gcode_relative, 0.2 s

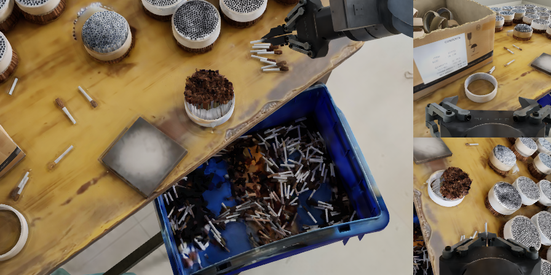R 549 -166 52, 40 51 -76, 91 -13 39, 3. L 304 335 80, 79 -21 -57, -25 -97 0, 103. Camera 143 78 904, 31 -11 -95, -33 -95 0

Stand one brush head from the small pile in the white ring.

T1 G91 G1 X-0.6 Y1.1 Z0.8 A-9.1 B-8.7 C16.3 S0.0
